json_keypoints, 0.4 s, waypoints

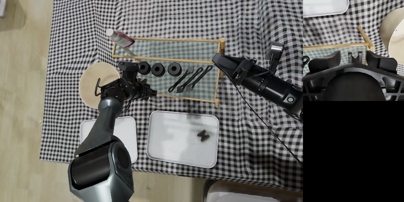R 483 223 367, 51 86 -1, 0 1 100, 9. L 421 496 206, 20 8 -98, 10 99 10, 56. Camera 296 211 931, 11 31 -95, 8 -95 -30
{"right": {"points": [421.8, 119.6, 367.4, 483.2, 222.6, 352.1, 483.1, 222.9, 381.0]}, "left": {"points": [397.4, 486.8, 323.0, 424.9, 533.9, 209.6, 416.9, 458.9, 201.9]}}

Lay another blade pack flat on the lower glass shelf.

{"right": {"points": [420.4, 120.9, 366.7, 481.5, 224.0, 355.6, 481.5, 224.3, 375.6]}, "left": {"points": [320.4, 423.2, 259.9, 362.9, 469.3, 150.7, 337.1, 398.4, 137.5]}}
